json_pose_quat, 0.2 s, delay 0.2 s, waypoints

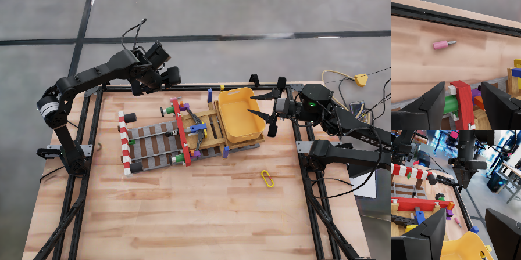R 115 -187 291, 29 94 -18, 89 -20 41, 35. L 257 113 184, 28 -31 -91, 7 -94 34, 32. Camera -315 -10 1017, 43 1 -90, -1 -100 -1
{"right": {"position": [0.115, -0.187, 0.291], "rotation": [0.261, -0.506, -0.576, -0.586], "gripper": 0.035}, "left": {"position": [0.257, 0.113, 0.184], "rotation": [0.166, 0.975, 0.059, 0.134], "gripper": 0.032}}

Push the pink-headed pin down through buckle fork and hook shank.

{"right": {"position": [0.115, -0.187, 0.292], "rotation": [0.261, -0.506, -0.575, -0.587], "gripper": 0.036}, "left": {"position": [0.268, 0.126, 0.189], "rotation": [0.169, 0.968, 0.131, 0.130]}}
